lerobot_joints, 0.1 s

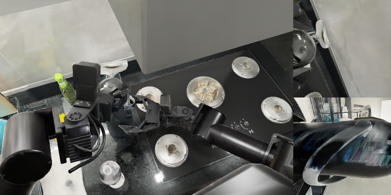R joints -20 -28 46 -79 -28 -14 28, 486 37 134, 47 88 -11, 88 -47 0, 102. L joints -40 35 -30 -129 97 64 58, 496 33 328, 73 -40 -55, -49 -87 -2, 78. Camera 143 56 861, 44 -17 -88, -37 -93 0
{"right_j1.pos": -20.3, "right_j2.pos": -27.7, "right_j3.pos": 45.6, "right_j4.pos": -78.6, "right_j5.pos": -28.4, "right_j6.pos": -13.6, "right_j7.pos": 28.3, "right_grip.pos": 99, "left_j1.pos": -40.3, "left_j2.pos": 35.2, "left_j3.pos": -30.0, "left_j4.pos": -128.7, "left_j5.pos": 96.6, "left_j6.pos": 63.5, "left_j7.pos": 58.2, "left_grip.pos": 75}

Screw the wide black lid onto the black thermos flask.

{"right_j1.pos": -20.3, "right_j2.pos": -27.7, "right_j3.pos": 45.6, "right_j4.pos": -78.6, "right_j5.pos": -28.4, "right_j6.pos": -13.6, "right_j7.pos": 28.3, "right_grip.pos": 88, "left_j1.pos": -39.4, "left_j2.pos": 35.2, "left_j3.pos": -30.2, "left_j4.pos": -128.7, "left_j5.pos": 95.3, "left_j6.pos": 63.2, "left_j7.pos": 57.3, "left_grip.pos": 36}
